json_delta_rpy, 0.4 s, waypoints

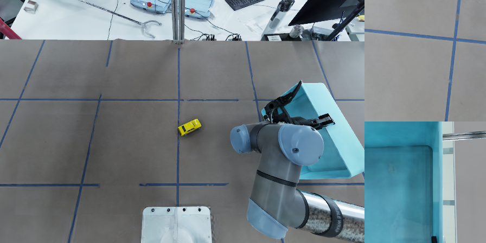R 389 -481 242, 21 -97 -14, 2 -13 99, 5. L 465 867 240, -1 4 -100, 7 -100 -4, 88. Camera 228 -18 691, 35 -1 -94, -1 -100 1

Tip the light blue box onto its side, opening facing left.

{"right": {"position": {"x": -0.6, "y": 0.9, "z": -6.2}, "rotation": {"roll": 0.0, "pitch": 0.4, "yaw": 0.1}, "grip": 0.00}}
